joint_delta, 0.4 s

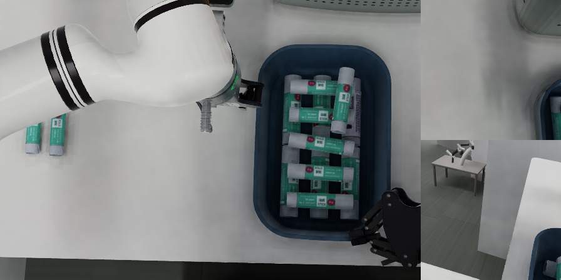R joints 9 98 -115 -68 -81 -74 59, 175 -82 64, -15 81 -57, 95 28 14, 3. L joints -65 -99 132 80 118 85 -243, 330 72 111, 8 -2 -100, -11 -99 1, 29. Camera 140 -2 903, 18 12 -98, 2 -99 -12

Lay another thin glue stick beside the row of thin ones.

R500500500500500500500497 L421401499430551492456499
